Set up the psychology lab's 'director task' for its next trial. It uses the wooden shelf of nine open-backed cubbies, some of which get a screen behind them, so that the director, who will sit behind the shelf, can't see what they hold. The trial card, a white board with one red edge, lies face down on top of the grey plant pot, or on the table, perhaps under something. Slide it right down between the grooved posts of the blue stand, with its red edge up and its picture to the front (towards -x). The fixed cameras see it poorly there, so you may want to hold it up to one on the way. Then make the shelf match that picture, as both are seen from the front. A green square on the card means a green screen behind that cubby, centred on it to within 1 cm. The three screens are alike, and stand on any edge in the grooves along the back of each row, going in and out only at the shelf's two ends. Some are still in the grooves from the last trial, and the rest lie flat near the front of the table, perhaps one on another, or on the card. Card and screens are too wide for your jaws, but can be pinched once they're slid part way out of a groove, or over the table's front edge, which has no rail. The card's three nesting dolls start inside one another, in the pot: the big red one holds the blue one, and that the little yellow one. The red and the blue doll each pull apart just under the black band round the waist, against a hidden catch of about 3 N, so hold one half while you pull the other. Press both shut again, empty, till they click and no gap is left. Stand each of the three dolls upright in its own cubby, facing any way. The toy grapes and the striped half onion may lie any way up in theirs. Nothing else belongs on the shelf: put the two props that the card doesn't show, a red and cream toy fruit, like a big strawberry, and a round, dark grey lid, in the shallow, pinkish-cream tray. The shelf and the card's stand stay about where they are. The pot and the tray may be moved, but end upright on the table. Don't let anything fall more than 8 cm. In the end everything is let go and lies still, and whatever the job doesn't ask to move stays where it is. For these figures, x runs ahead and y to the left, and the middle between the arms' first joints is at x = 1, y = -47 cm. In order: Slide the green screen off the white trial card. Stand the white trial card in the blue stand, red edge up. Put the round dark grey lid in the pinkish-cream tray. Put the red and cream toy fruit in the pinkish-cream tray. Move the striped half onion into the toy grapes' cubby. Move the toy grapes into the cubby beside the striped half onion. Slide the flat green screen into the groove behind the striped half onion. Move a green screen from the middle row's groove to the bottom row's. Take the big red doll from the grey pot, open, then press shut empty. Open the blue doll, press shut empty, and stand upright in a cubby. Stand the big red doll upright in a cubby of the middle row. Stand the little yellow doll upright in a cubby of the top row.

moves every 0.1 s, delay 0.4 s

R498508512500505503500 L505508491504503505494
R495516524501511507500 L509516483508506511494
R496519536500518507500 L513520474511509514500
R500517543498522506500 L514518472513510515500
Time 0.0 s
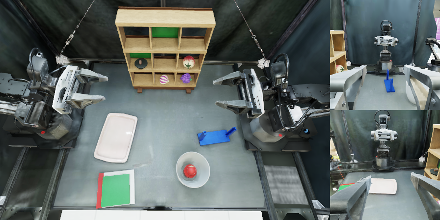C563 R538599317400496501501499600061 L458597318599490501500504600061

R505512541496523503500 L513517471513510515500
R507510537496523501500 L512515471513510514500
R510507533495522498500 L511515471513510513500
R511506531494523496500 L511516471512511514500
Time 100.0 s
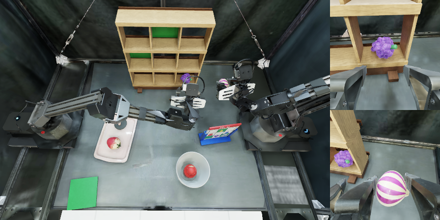C563 R567646364477544587597500526041 L528664366507531595400499507061

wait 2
L501500508
L501500516
L501499524
L501501528
L501500527
L503500522500499499500
L503501516
L503504512
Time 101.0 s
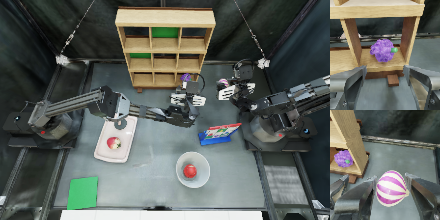C563 R567646364477544587597500526041 L529664370507531595400499508061

L502509511
L501509510
L500509512
L501509508
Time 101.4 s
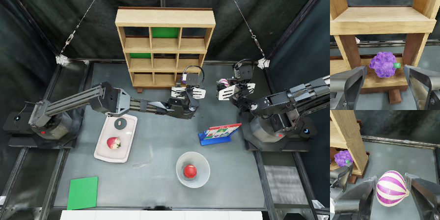C563 R567646364477544587597500526041 L529662377507531595400501507061

L501509509500500501495
L501510509500500501495
L501510507
L500509505
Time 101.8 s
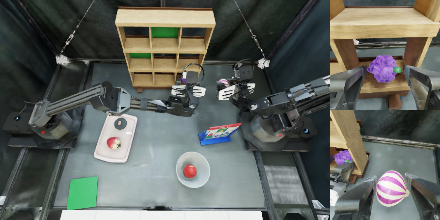C563 R567646364477544587597500526041 L529662380507531595400501507061

L501508503
L501509502
L501509501
L500508502
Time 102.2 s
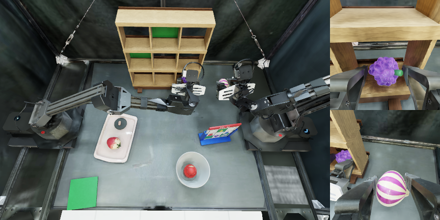C563 R567646364477544587597500526041 L529662382507531595400501507056

L500507502
L500504502
hold
hold
hold
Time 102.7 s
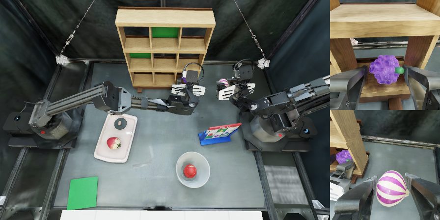C563 R567646364477544587597500526041 L529664382507531595400501507056

hold
L500500500500500500495
L500500500500500500495
L500500499500500500490
L500499500500500500490
L500500500500500500490
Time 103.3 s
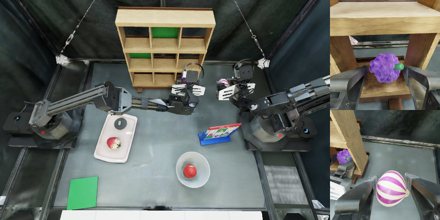C563 R567646364477544587597500526041 L529664382506531595400500507056

L501500499500501500505
hold
hold
hold
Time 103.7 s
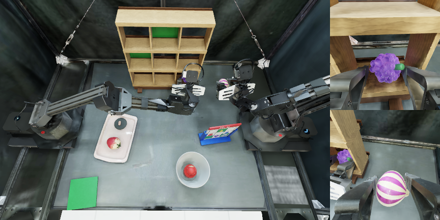C563 R567646364477544587597500526041 L529664382506531595400500507053

hold
hold
hold
hold
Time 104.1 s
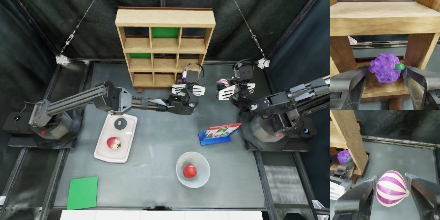C563 R567646364477544587597500526041 L530664382507531595400500507053

hold
L499495500
L499489500
L499486490
L500485481
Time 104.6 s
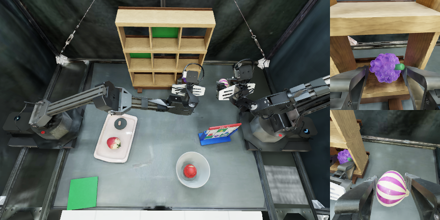C563 R567646364477544587597500526041 L530664382507531595400500508053

L500487468
L502489456
L502491466
L500490466
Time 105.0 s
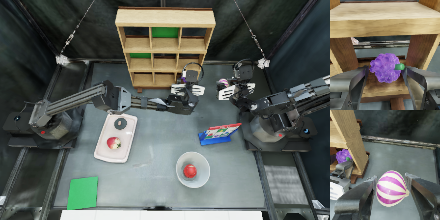C563 R567646364477544587597500526041 L528664382506532595400499506053

L497491466
L497491475
L486490478501499498500
L473489483501497498500
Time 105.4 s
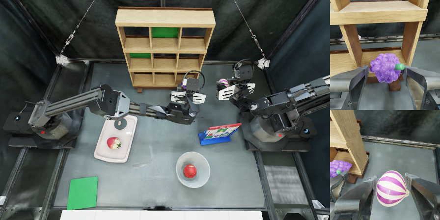C563 R567646364477544587597500526041 L528663370507532595400499507053

L466488485501497499500
L463489487501497500500
L462491488500498500500
L460492488500498500500
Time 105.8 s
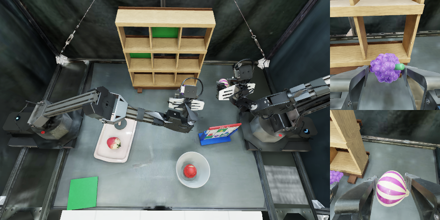C563 R567646364477544587597500526041 L524662362505532595400499506053

L474493492
L480496501
L479499509501499500500
L486498514
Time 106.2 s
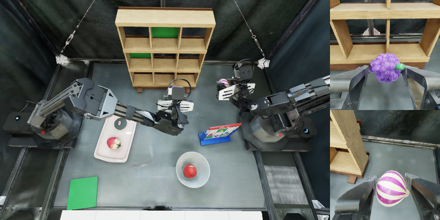C563 R567646364477544587597500526041 L511660358501532595400500501053

L494498519
L498499521
L500500521
L501500522
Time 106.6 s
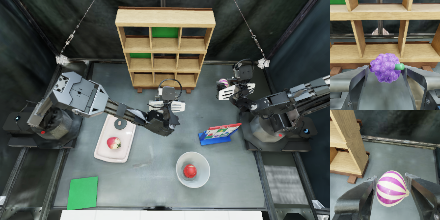C563 R567646364477544587597500526041 L503659358500532595400500500053

L502499523
L500500527
L501500529
L500500530
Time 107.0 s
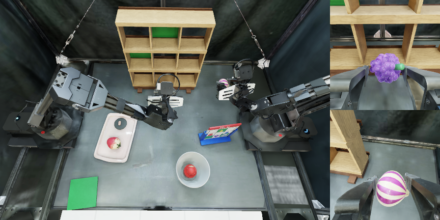C563 R567646364477544587597500526041 L501660364500532595400500500053

L500502526
L501501518
L501503515
L502504512
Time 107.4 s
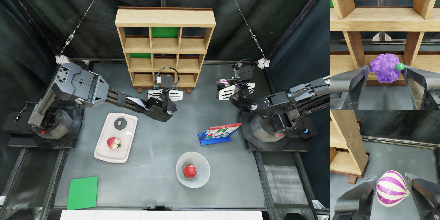C563 R567646364477544587597500526041 L501660373500532595400501499053

L501504512
L501507509
L501509507
L501511505
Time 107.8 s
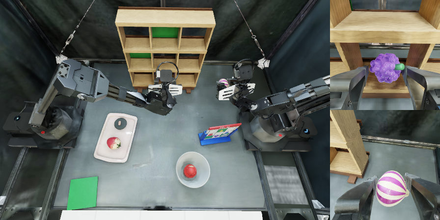C563 R567646364477544587597500526041 L501660379500532595400502499053

L501512503
L501513503
L502511502
L502508502
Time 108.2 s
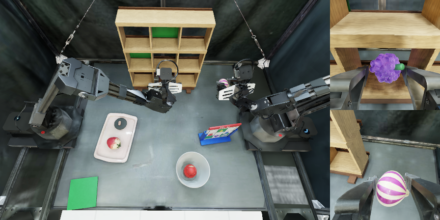C563 R567646364477544587597500526041 L501661382500532595400501499053

L502506502
L502505502501500500514
L502505502501500500509
L501503502501500500506
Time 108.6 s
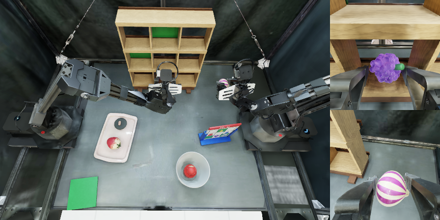C563 R567646364477544587597500526041 L501663382500532595400501500053

L502502501
hold
hold
hold
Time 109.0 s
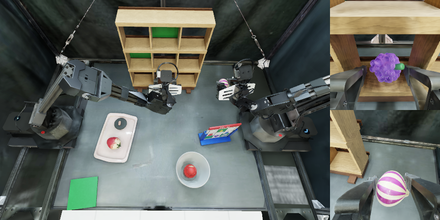C563 R567646364477544587597500526041 L501665382500531595400500500060

hold
hold
hold
hold
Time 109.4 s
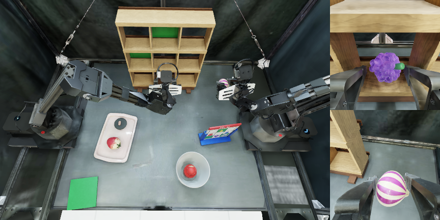C563 R567646364477544587597500526041 L501665383500531595400500499060

L501493494
L500488488
L500485477
L501481466
L501482456
L500485453
L498488460
R487504499500502500500 L496490460498503503500
R474506497501505500500 L493490459497505506500
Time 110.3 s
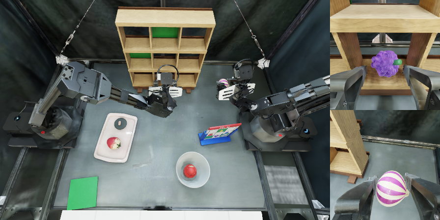C563 R567646364477544587597500526041 L501662377499530595400500499060

R473507497501505499500 L492492464498506507500
R468506497501506500500 L491495467498507508495
R464506498501507500500 L489496473498508509495
R460507498501508500500 L488497474498509510500
